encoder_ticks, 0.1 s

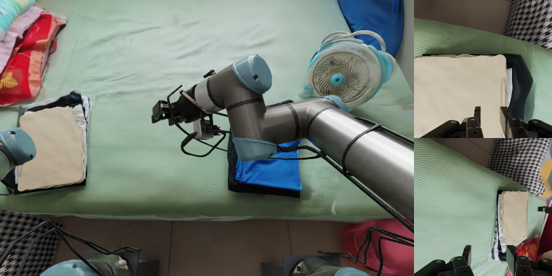R joints 104 -87 123 -147 -49 9, 407 136 264, 9 70 -70, -26 70 67, 50. L joints 117 -92 133 -144 -88 17, 326 615 157, 19 13 -97, -20 98 9, 29. Camera 79 0 814, 45 2 -89, 2 -100 -1
3234,1058,3452,378,1494,2156,50,3378,999,3559,410,1043,2237,29

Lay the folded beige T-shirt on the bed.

3319,1254,3381,188,1576,2252,44,3417,1093,3560,326,1049,2265,25
